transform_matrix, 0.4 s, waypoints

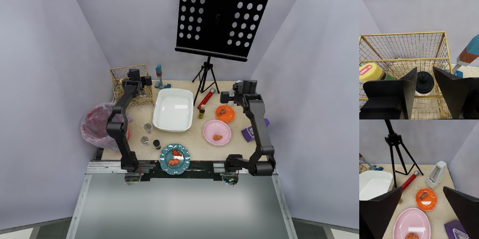R 360 -300 293, 78 1 -63, 2 -100 0, 86. L 559 303 207, 84 17 -51, 20 -98 -1, 33. Camera -166 13 950, 48 0 -88, 0 -100 0
right matrix: 0.629 0.015 0.777 0.360 0.008 -1.000 0.013 -0.300 0.777 -0.002 -0.629 0.293; gripper: 0.086
left matrix: 0.502 0.196 0.842 0.559 0.093 -0.981 0.173 0.303 0.860 -0.009 -0.511 0.207; gripper: 0.033

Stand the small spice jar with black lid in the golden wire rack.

right matrix: 0.628 0.017 0.778 0.360 0.009 -1.000 0.014 -0.300 0.778 -0.002 -0.628 0.293
left matrix: 0.580 -0.071 0.812 0.484 -0.066 -0.997 -0.040 0.238 0.812 -0.030 -0.583 0.242; gripper: 0.069
